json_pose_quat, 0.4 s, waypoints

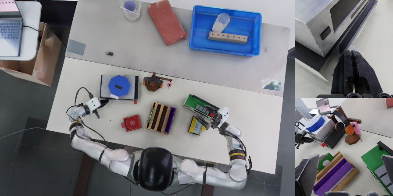R 268 -181 183, 51 81 -30, 65 -59 -49, 77. L 269 268 52, 52 -70 -49, -81 -59 -1, 0. Camera 106 41 1333, 16 2 -99, 14 -99 0
{"right": {"position": [0.268, -0.181, 0.183], "rotation": [0.414, -0.784, -0.189, -0.423], "gripper": 0.077}, "left": {"position": [0.269, 0.268, 0.052], "rotation": [0.224, 0.768, -0.395, 0.451], "gripper": 0.000}}

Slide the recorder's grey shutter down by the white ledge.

{"right": {"rotation": [0.413, -0.784, -0.189, -0.424], "gripper": 0.079}, "left": {"position": [0.256, 0.276, 0.076], "rotation": [0.219, 0.765, -0.419, 0.437], "gripper": 0.013}}
